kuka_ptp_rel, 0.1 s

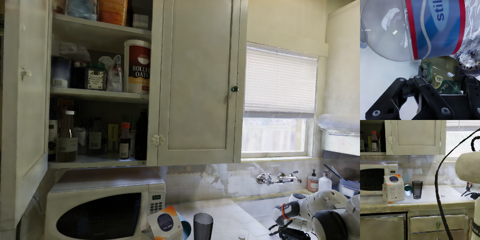R joints -42 85 -9 -43 14 142 18, 565 -601 24, 17 -18 -97, 93 36 10, 52. Camera 90 512 746, 84 -55 -1, -55 -84 4

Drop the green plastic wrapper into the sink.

PTP_REL {A1 -0.04, A2 0.05, A3 0.04, A4 0.07, A5 0.01, A6 0.03, A7 -0.10}
GRIP(19.3)
